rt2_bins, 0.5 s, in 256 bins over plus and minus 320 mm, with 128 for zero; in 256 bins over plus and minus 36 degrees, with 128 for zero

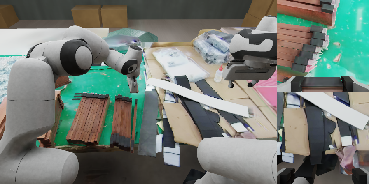R 320 -470 366, -3 1 -100, 1 -100 -2, 78. L 601 21 139, 1 12 -99, 99 13 3, 52. Camera -218 24 800, 76 -5 -65, -6 -100 1

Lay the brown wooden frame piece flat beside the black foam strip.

0 128 128 128 128 128 128 1 157 139 101 108 125 137 120
